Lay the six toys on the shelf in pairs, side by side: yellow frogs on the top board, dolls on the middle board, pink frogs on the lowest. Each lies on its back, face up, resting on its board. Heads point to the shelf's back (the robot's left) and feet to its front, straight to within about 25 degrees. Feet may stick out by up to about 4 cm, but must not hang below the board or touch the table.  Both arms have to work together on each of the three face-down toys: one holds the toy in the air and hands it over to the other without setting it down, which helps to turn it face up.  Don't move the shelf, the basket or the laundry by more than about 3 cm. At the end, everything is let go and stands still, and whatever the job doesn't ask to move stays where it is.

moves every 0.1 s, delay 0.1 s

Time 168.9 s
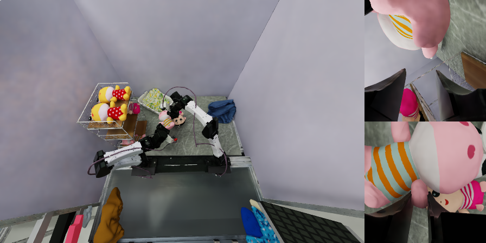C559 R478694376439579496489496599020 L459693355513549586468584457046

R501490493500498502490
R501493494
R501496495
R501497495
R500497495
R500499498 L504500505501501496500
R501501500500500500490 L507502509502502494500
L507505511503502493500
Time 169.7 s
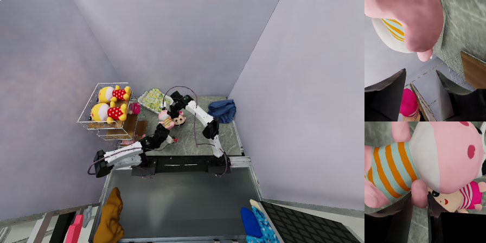C559 R478692376437578497488495599020 L459693355513549586467584457046

L507510512502503494500
L505513512502504495500
L506511512502504496500
L507509513502504496500
L508507513501504496500
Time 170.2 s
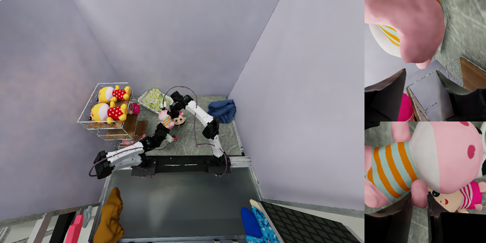C559 R479692376438578496488495599020 L459697358515547587471586459046

L508507514501503497500
R499497501 L507507513501503497500
R499497501 L507505510501503498500
R499498501 L505505509501503498500
R499498501 L505504509501503498500
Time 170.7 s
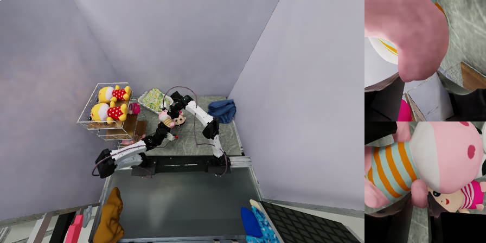C559 R479693375438578496488496599020 L460699362516546587472587459046

R499498501 L504505509501503498500
R499498501 L503507508
R499498501 L502508508500502499500
R499498501 L502507506
R499498501 L502505505
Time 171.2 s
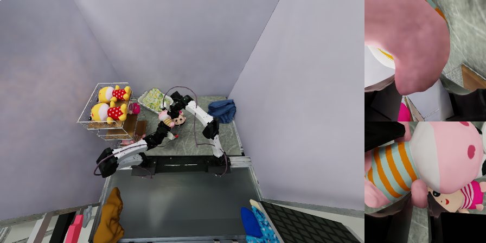C559 R479692375438578496488495599019 L460701364515546587472587459046

R499498501 L502502503
R499498501 L502501502
R499498501 L502502502
R500498501 L502502502
R499498501 L502502502
R499498501 L502502502
R499498501 L502502502
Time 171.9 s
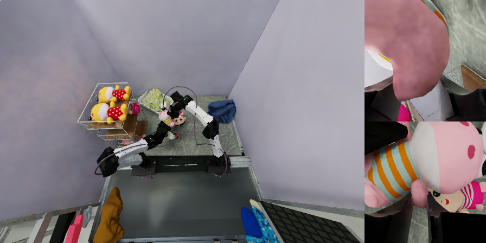C559 R479692375438578496488495599019 L460701365516546587472587459046

R499498501 L501502502
R499498501
R499498501
R500498501
hold
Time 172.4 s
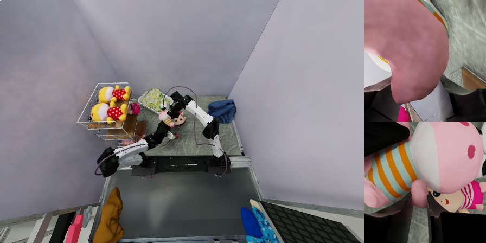C559 R479692375438578496488495599019 L461701365517546587472587460046

hold
hold
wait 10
L500500499500500500460
L500500499500500500460
L500500499500500500466
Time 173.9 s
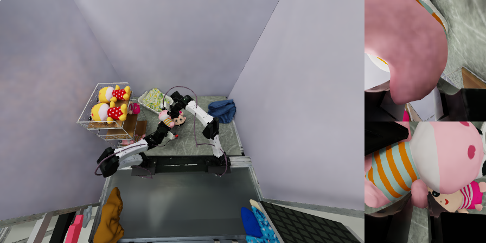C559 R479692376438578496488495599019 L461702366517546587472587460031

L500500499500500500472
L501500499500501500473
L501500499500501500473
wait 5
R500500500500500500522
R500500500500500500522
R500500500500500500520
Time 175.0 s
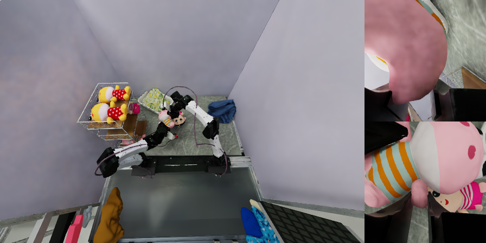C559 R478692375437578496488495599029 L461702365518546587472587460026

hold
R500502500 L500498501
R500503500
R500503500
R501504500 L501498501
R501504500
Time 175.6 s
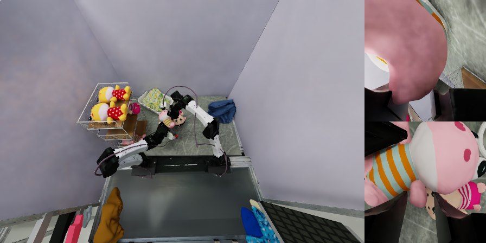C559 R478691376437577497488494599040 L461702365518546587471587460026

R508497498498500499500
R514489496497499499500
R508479498495501506500
R503472501492504512500
R498481500486507515500 L494501496498494500490
R493487498482508516500 L487504492497489500490
R489494496479508517500 L480505487496484499490
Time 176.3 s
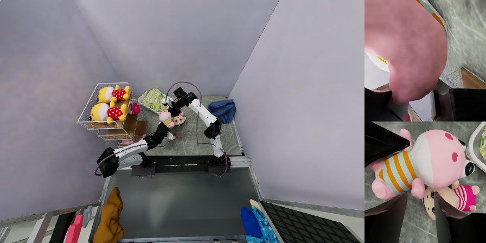C559 R479681376427568495490496599040 L460703365517547586471586458026

R487499494476507517500 L476503485497480498490
R487499496475507517505 L472501483497476497490
R488496498475507517505 L469499482498474497490
R489492499476506517513 L466499484498473498490
R490490499476505518510 L463500485498473499490
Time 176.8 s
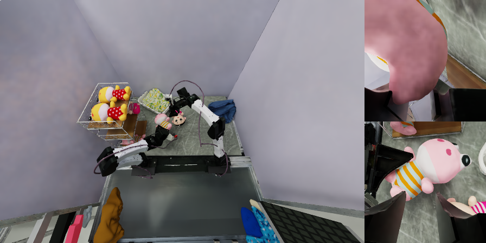C559 R475678374414550487496519598045 L453706359501553585481583448026

R492489499475504518516 L462501488498473501490
R494488500474504517510 L463500491499474502490
R496487501474503516516 L465499494500476503490
R498486502474502515510 L465498496501477503490
R500487502475501514516 L468497497502480504490
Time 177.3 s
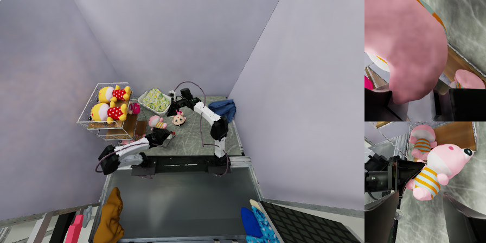C559 R472673374405526482495543590068 L443708356480557579495580441026

R502487502475501513510 L472496499502483504490
R505487502476501511513 L479494499502488504490
R506487502477501510507 L486493500503491503490
R508486503479500509505 L491492500503494503490
R509487503479500508500 L492491501503494503490
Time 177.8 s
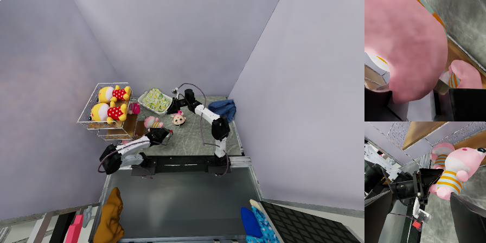C559 R473667374403506478487564576086 L437709355470559575501579439026

R509490503480501507500 L493491501503495503490
R509495504480501506500 L493491501503495503490
R506502505483502503500 L492492500503495503490
R506504507483502503500 L492492500503495503490
R505509509482503502500 L492492500503495503490
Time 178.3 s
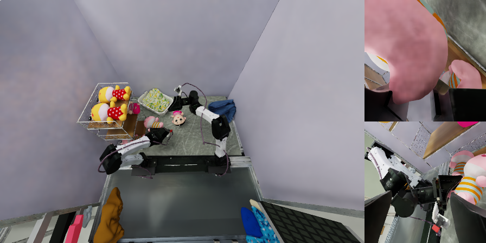C559 R476659372404493474477573565086 L437709355470559575501579439026

R505513510482503502500 L492492501503495503490
R504517512481503501500 L492492501504495503490
R502521514483504500500 L494493501503496503490
R500525516483504499500 L495494500503496503490
R499527517485504498500 L495495500502497502490
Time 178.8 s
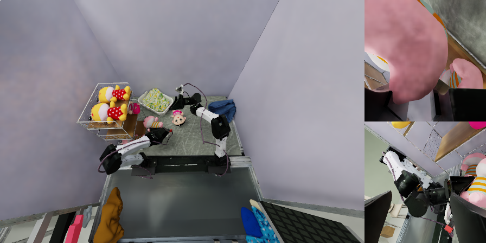C559 R479655371405486473472577558086 L436708355468557575502580440026

R497526517486505498500 L496495500502497502490
R497527517487505497500 L496495500502497502490
R496526517488505497500 L496495500502497502490
R496526517489505497500 L496495501502497502490
R496526517489505497500 L496495501502498502490
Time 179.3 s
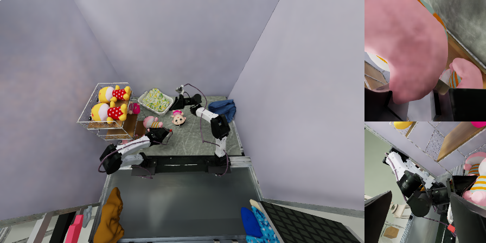C559 R480656371405485473472578556086 L436708355468557575502580440026

R496526517489505497500 L496495501502498502490
R496526517489505497500 L496495501502498502490
R496526517489505497500 L496495501502498502490
R496526517489505497500 L496495501502498502490
R496524516489505497500 L497495501502498502490
R497516513492505498500 L498496500
R498505508496504500500 L499497500
R499497504498503501500
